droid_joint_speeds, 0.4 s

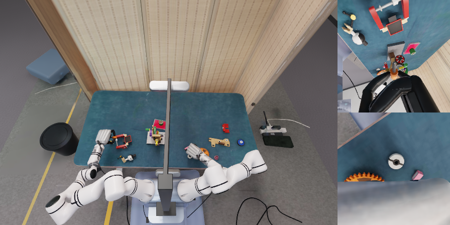R joints 22 -75 1 -109 -87 50 -77, 288 -197 74, 10 0 -99, 53 85 6, 44, tips -27 91 127, -43 126 148, -35 73 84, -48 74 69, -61 80 56. L joints 20 -72 -57 -112 96 25 14, 349 352 213, 24 -71 -67, 95 3 31, 13, tips 24 94 109, 52 111 135, 44 73 82, 57 75 69, 70 80 55. Camera -156 -2 1303, 54 -1 -84, -1 -100 1

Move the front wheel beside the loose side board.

[0.06, -0.07, 0.00, -0.04, 0.18, -0.09, -0.31, 0.52, 0.000, 0.000, 0.000, 0.000, 0.000, 0.000, 0.000, 0.000, 0.000, 0.000, 0.000, 0.000, 0.000, 0.000, 0.000, 0.00, 0.00, 0.00, 0.00, 0.00, 0.00, 0.00, 1.00, 0.000, 0.000, 0.000, 0.000, 0.000, 0.000, 0.000, 0.000, 0.000, 0.000, 0.000, 0.000, 0.000, 0.000, 0.000]
